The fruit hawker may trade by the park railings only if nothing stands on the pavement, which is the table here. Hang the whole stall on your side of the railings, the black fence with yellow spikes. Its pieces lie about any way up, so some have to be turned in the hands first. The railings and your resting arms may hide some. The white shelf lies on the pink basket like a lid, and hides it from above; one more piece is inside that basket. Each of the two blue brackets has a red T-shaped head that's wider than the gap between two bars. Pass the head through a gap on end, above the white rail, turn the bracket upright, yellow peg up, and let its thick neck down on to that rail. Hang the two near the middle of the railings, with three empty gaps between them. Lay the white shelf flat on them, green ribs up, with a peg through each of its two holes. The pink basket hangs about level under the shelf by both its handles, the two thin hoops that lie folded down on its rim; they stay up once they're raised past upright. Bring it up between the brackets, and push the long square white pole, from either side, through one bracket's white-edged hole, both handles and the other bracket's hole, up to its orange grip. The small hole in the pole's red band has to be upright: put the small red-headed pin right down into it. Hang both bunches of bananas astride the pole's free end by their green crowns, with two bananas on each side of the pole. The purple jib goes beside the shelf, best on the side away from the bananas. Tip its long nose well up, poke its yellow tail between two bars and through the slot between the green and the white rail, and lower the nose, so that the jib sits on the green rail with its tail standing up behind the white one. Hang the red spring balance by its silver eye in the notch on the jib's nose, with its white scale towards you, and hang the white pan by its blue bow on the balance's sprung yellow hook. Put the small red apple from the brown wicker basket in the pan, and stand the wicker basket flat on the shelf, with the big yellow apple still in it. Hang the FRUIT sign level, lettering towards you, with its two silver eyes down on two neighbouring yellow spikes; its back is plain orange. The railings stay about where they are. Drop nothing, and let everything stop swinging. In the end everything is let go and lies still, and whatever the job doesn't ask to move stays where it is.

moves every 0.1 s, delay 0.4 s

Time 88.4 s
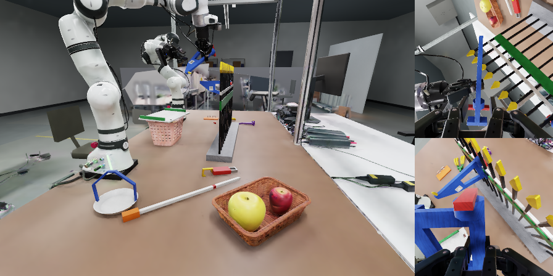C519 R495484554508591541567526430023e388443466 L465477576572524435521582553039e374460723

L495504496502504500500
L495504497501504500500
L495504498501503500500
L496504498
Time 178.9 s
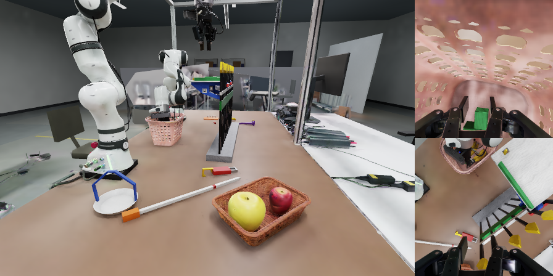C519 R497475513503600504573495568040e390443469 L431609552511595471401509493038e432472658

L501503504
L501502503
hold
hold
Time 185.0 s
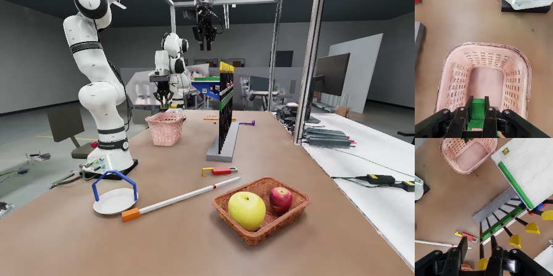C519 R497475513503600504573495568040e390443469 L429555566504596474400505502021e430447694

L499500497
L499500498
hold
hold
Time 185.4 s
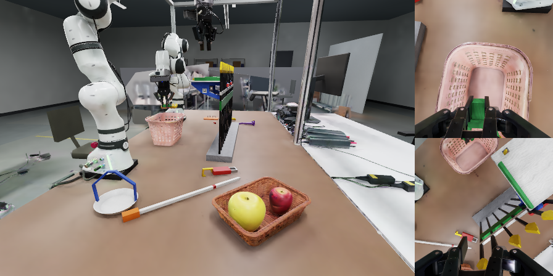C519 R497475513503600504573495568040e390443469 L429555565504596473400505501021e430447694

hold
L507499513500502500490
L514498526500504500490
L521495539500505499490
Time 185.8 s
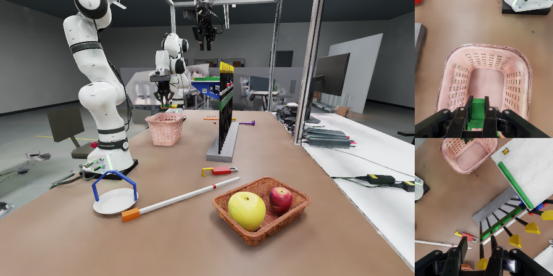C519 R497475513503600504573495568040e390443469 L429555565504596473400505501021e430446695

L520493536500503499490
L520492541500504498490
L519493544500505498490
L521495548500506498490
L518495539500505498490
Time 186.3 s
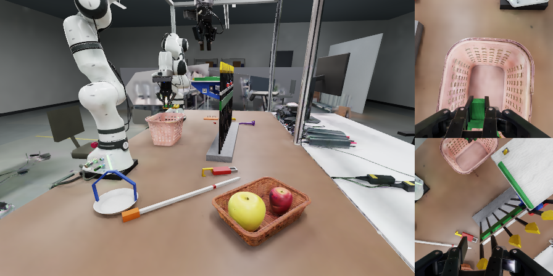C519 R497475513503600504573495568040e390443469 L432556570501596473400503505021e429445698

L518497541500505498490
L518499542500506499490
L519502546500507499490
L515501537500506499490
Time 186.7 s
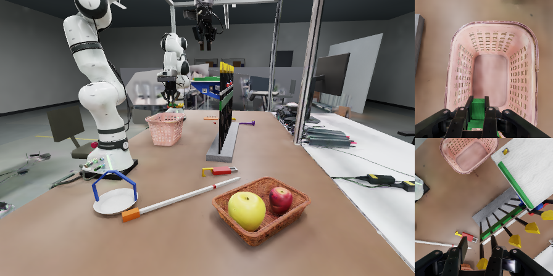C519 R497475513503600504573495568040e390443469 L438555582500597474401503511021e426443707

L513502538499506499490
L511504539499507499490
L512507543500509500490
L509504535500507500490
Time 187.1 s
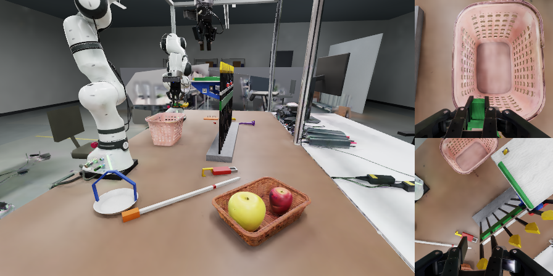C519 R497475513503600504573495568040e390443469 L443557592499597475401503516021e423442714

L510506535500508500490
L510508535500509500490
L512512539500510500490e493502524
L508508531499508500490e493502520
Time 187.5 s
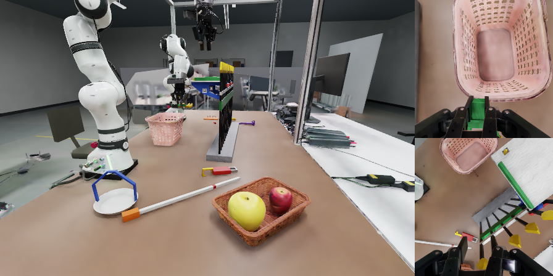C519 R497475513503600504573495568040e390443469 L449560604497597476403503523021e421442721

L510510532499508500490
L512512533500509500490
L516516537500510500490
L513512529500508500490
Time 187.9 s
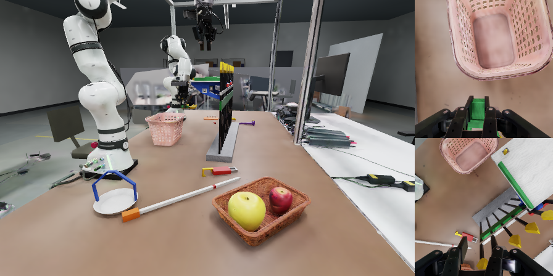C519 R497475513503600504573495568040e390443469 L453564613495597477405503530021e421442726

L513514528500509500490
L513516528500511500490
L516519530500512500490
L512515524500509500490
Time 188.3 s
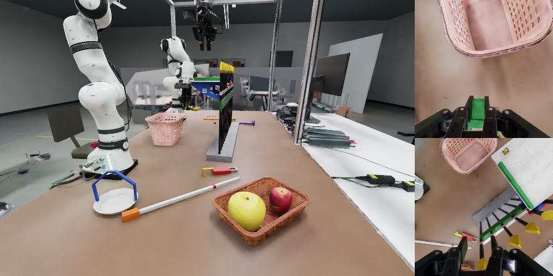C519 R497475513503600504573495568040e390443469 L458570624493597478408502539021e421442729

L513518522500510500490
L515522522500512501490
L519528524501513501490
L516524518501510501490
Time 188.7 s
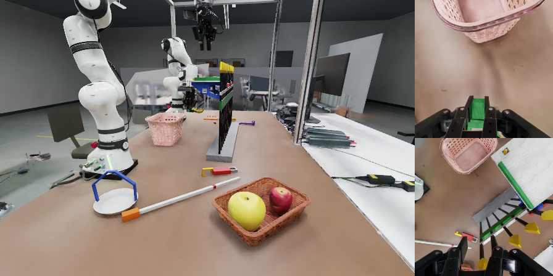C519 R497475513503600504573495568040e390443469 L462575632491597479412502547021e422442729

L517526516502511501490
L518528515502513501490
L520529514502513501490
L517524509502511501490
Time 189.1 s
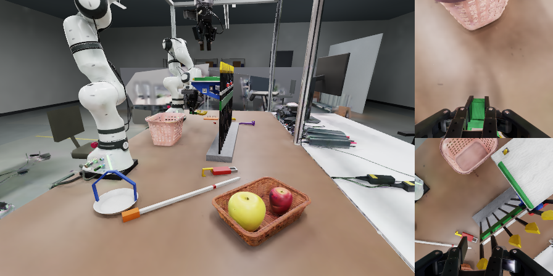C519 R497475513503600504573495568040e390443469 L467582640489597480417502556021e425442728

L516522504502510500490
L515518499501509500490
L514516497501508500490
L513514497501507501490
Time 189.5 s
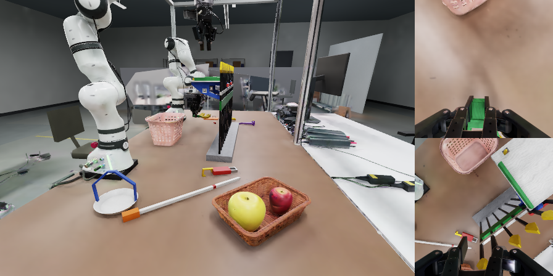C519 R497475513503600504573495568040e390443469 L472591648486598483425501566021e431442722

L512512496501506501490
L511510495501506501490
L510509495501505500490
L510509495501505500490
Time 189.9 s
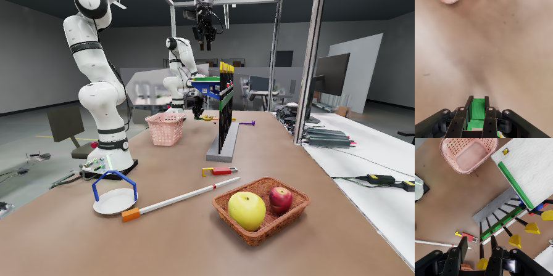C519 R497475513503600504573495568040e390443469 L475595650485598485430501572021e435442716

L509508495501504500490
L508507495501504501490
L507505494
L505503493
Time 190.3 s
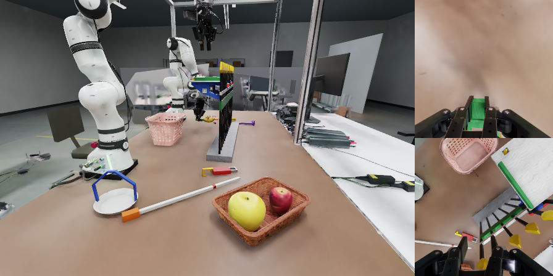C519 R497475513503600504573495568040e390443469 L478598651485598486434500575021e437443712

L504501493
L503500493
L503500493
L503500493
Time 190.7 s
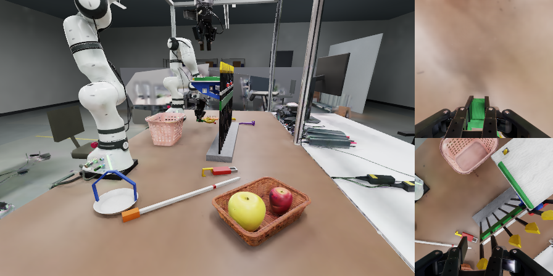C519 R497475513503600504573495568040e390443469 L479600652484598487436500576021e438443710

L502500494
L500500496
L498500498
hold
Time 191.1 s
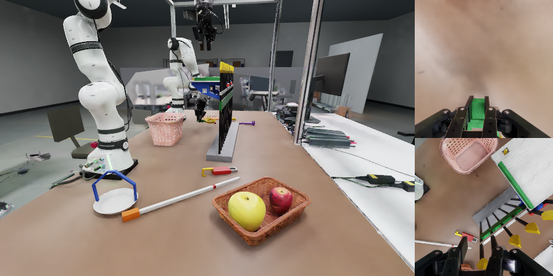C519 R497475513503600504573495568040e390443469 L480600651485598487436500577021e439444709

hold
hold
hold
hold
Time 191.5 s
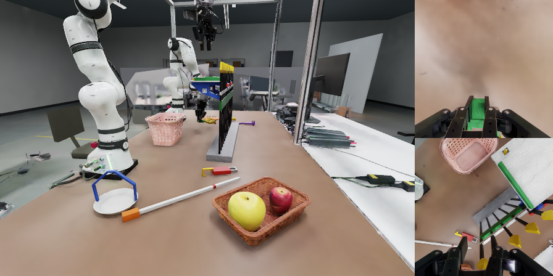C519 R497475513503600504573495568040e390443469 L480600650484598487436499577021e439444708

L500509500
L499519500
L500526501
L502530501
L504528500501500497490
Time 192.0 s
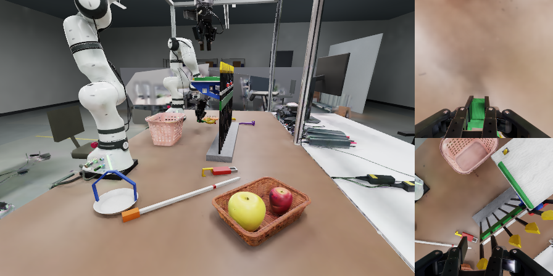C519 R497475513503600504573495568040e390443469 L480600650483598487436499577021e440444706

L505524499501500496490
L505516499501500496490
L506510500501500497490
L506505500501500497490
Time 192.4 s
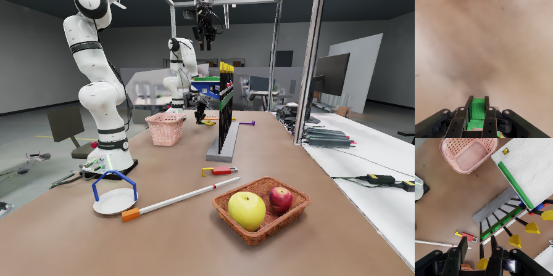C519 R497475513503600504573495568040e390443469 L478606650481597486436498577021e442446701

L505504501
L504503501500500497517
L504503502500500497517
L503503502500500498517
